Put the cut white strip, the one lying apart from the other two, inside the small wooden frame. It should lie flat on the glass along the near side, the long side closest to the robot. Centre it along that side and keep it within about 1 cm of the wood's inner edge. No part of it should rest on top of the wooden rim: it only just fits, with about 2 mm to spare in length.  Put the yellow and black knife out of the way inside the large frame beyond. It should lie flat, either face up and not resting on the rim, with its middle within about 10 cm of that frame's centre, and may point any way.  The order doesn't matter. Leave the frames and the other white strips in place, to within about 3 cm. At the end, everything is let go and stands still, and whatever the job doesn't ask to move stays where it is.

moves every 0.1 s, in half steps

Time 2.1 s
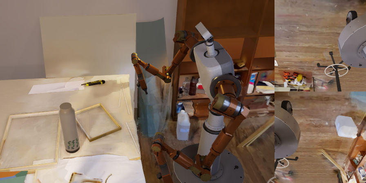C535 R516839748531595505487499599084e560818764 L544839522529596505485499599084e590820522 E500542

L494480499500500502500 B500500498
L490462499498500504500
L480432497497500508491
L474408497498502512491
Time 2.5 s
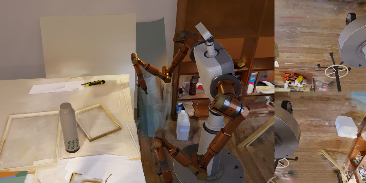C535 R516839748531595505487499599084e559818764 L542829521525597504486500599076e583817521 E500542

L468392498498502514490
L466384498496502514492e414440402
L456384494496502516489
L453382492496504516491
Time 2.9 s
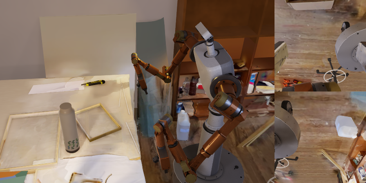C535 R516839748531595505487499599084e559818764 L534806521515599504485498599060e565806507 E500542

L443412501496522514490e418418431
L436440508499538510493e439428444
L432462511499548506492
L430476513499556506494
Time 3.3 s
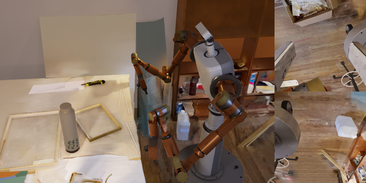C535 R516839748531595505487499599084e559818764 L521794524508600501518498598046e552791496 E500542

L427488517501558504492e470436452
L423492516501556504494e470434454
L422494514499556504492
L421494518499558504494
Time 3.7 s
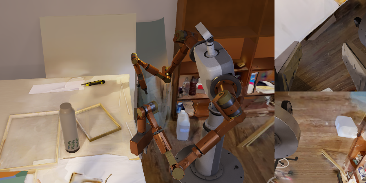C535 R516839748531595505487499599084e559818764 L504792528504600500559497580034e546780490 E500542

L421494518499556504493
L421494518499556504494
L429496517499550504493
L437496516499544504495
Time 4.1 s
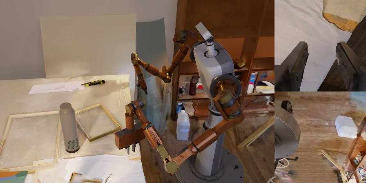C535 R516839748531595505487499599084e559818764 L489792532501600500587499549023e539772491 E500542

L454498510500532502500
L471498504500520502500
L488500500500508500500
hold
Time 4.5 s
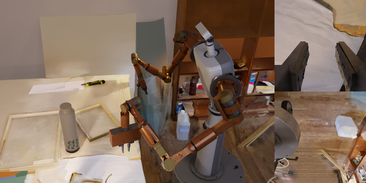C535 R516839748531595505487499599084e559818764 L483791534500600501593500537023e536769492 E500542

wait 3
B501495496
B503491493
B504486490
B506483489
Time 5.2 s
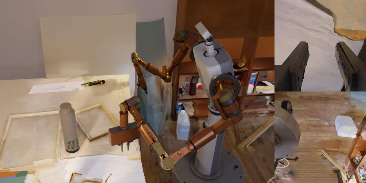C535 R516839751531595505488499599084e560818766 L482791537500600501593500537023e534769494 E500542

B507482488
B507482488
B507483488
B507483488
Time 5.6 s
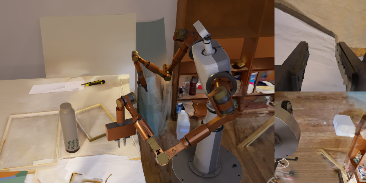C535 R516839758531595504490499599084e561818772 L477791545500600501594500535023e529769501 E500542

B507483488
B507482488
B506482488
B506482488
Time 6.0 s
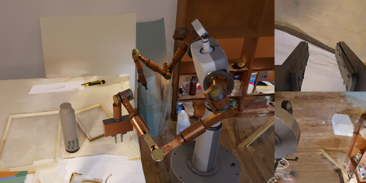C535 R517839765531595503492499600084e561818778 L473791553500600501594500533023e523769508 E500542

B506482488
B505487491
B504492494
hold
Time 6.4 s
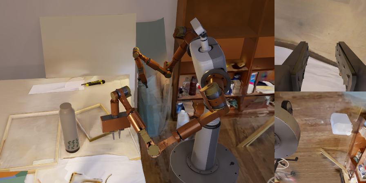C535 R518839771531595503494499600084e563818783 L469791559500600501595500531023e519769513 E500542

hold
hold
hold
hold
L511504513
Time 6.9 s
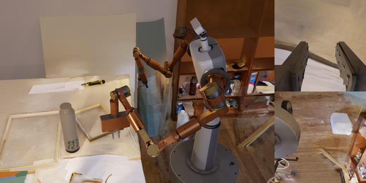C535 R518839771531595503495499600084e563818783 L469791560500600501595500531023e518770514 E500542

L525506525
L546512544
L563518559
L569524563
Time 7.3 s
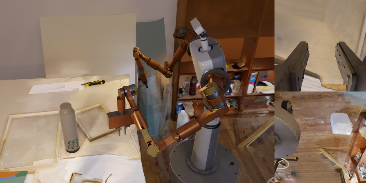C535 R518839771531595503495499600084e563818783 L479794570499600501595500532023e519775519 E500542

L567526563
L554534551
L540542538
L527540525
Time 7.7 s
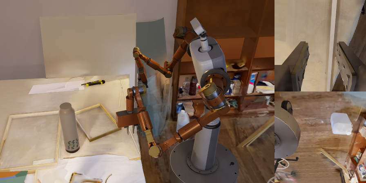C535 R518839771531595503495499600084e563818783 L489801580500600501595500531023e522782524 E500542

L517532517e517528515
L510516508e509518512
L504506504
hold
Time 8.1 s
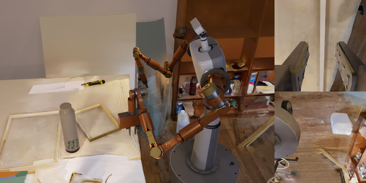C535 R518839771531595503495499600084e563818783 L491805582500600501595499531023e525785526 E500542

hold
L500514500
L502528500
L502532498
L500530500
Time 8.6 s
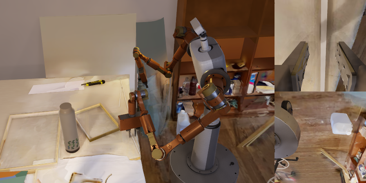C535 R518839771531595503495499600084e563818783 L491809582500600501595500531023e527787525 E500542

L500522500
L502516500
L502508500
hold
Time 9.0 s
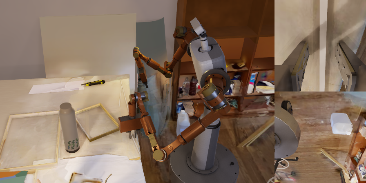C535 R518839771531595503495499600084e563818783 L491812582500600501595500531023e528788524 E500542

hold
hold
L500506500
L498512500
L498508500
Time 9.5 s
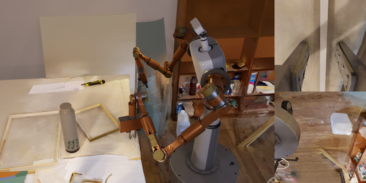C535 R518839771531595503495499600084e563818783 L491812582499600502595500531022e529788524 E500542

L500502500
L502506500
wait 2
L500498498498500500495
L500492498498500500495
L500496500500500500495
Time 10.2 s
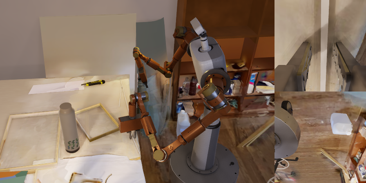C535 R518839771531595503495499600084e563818783 L491812581499600500595501531017e529788524 E500542

L500500500500500500495
L500500500500500500495
L500500502500500500495
L500502500500500500495
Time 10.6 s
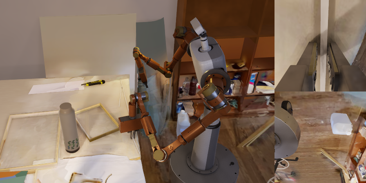C535 R518839771531595503495499600084e563818783 L491812581499600500595501531006e529788524 E500542

L500502500500500500495
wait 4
L500500500500500498508
hold
hold
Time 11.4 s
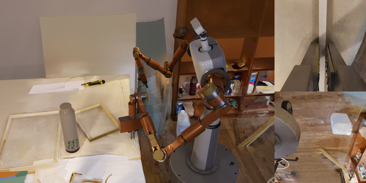C535 R518839771531595503495499600084e563818783 L491812581500600500595500531004e528788524 E500542

hold
hold
L500482500
L500462500
L479448517
